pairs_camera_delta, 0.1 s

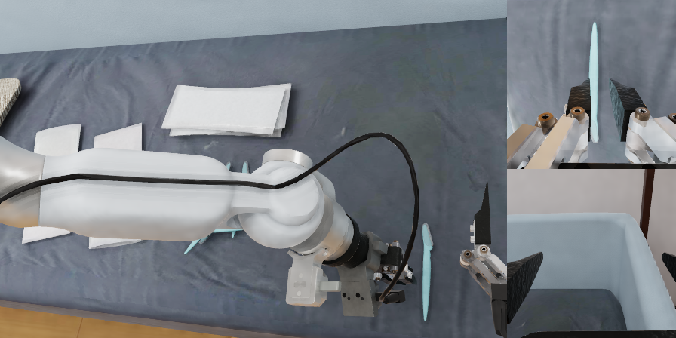R 254 13 476, 13 -91 39, 95 0 -31, 97. L 222 161 798, 67 41 62, -72 17 67, 16. Camera 858, -30 -44 -84

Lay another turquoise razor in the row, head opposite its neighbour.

L: position x=-52 y=-18 z=+2 rotation rx=+3.6 ry=-1.2 rz=+4.5 grip=+1
